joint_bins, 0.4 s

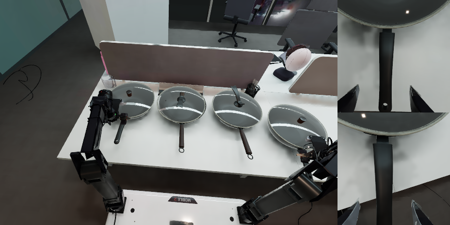R joints -56 97 84 -52 -5 -45, 240 -631 142, 27 -30 -91, -21 -95 25, 61. L joints 12 94 90 -66 4 12, 364 367 177, 33 0 -94, 0 -100 0, 60. Camera -113 72 874, 63 2 -78, 7 -100 2

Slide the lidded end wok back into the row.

131 137 110 156 132 135 156 128 128 128 128 128 128 174
